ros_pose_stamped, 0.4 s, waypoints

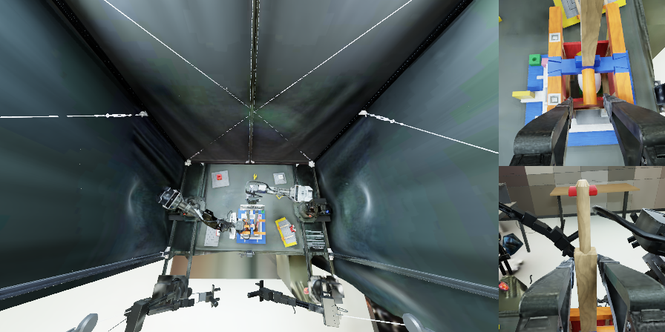R -130 -15 323, -100 0 2, 0 100 -1, 21. L -136 37 199, -1 -74 -68, -100 2 0, 30. Camera -180 15 1234, 43 -1 -90, 1 -100 1
right_pose: {position: {x: -0.1298, y: -0.0145, z: 0.3233}, orientation: {x: -0.006, y: -0.700, z: 0.004, w: 0.714}}
right_gripper: {position: 0.0211}
left_pose: {position: {x: -0.1357, y: 0.0372, z: 0.1990}, orientation: {x: 0.642, y: -0.653, z: 0.282, w: 0.287}}
left_gripper: {position: 0.0300}

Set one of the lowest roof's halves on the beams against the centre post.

right_pose: {position: {x: -0.1297, y: -0.0149, z: 0.3230}, orientation: {x: -0.005, y: -0.700, z: 0.004, w: 0.714}}
right_gripper: {position: 0.0071}
left_pose: {position: {x: -0.1354, y: 0.0561, z: 0.2078}, orientation: {x: 0.639, y: -0.655, z: 0.281, w: 0.288}}
left_gripper: {position: 0.0308}
